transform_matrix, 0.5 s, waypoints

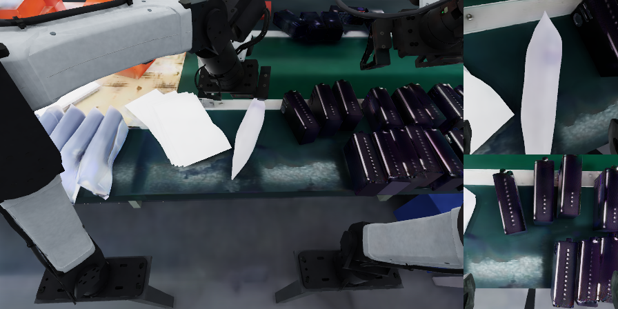R 278 -303 305, 49 0 -87, 2 -100 1, 98. L 332 -45 185, 37 -30 -88, -26 -94 21, 98. Camera -83 -3 549, 57 -4 -82, -4 -100 2
right matrix: 0.872 0.021 0.488 0.278 0.025 -1.000 -0.002 -0.303 0.488 0.014 -0.873 0.305; gripper: 0.098
left matrix: 0.889 -0.264 0.375 0.332 -0.153 -0.942 -0.300 -0.045 0.432 0.209 -0.877 0.185; gripper: 0.098

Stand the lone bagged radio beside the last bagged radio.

left matrix: 0.886 -0.276 0.372 0.337 -0.150 -0.930 -0.335 -0.068 0.438 0.241 -0.866 0.186
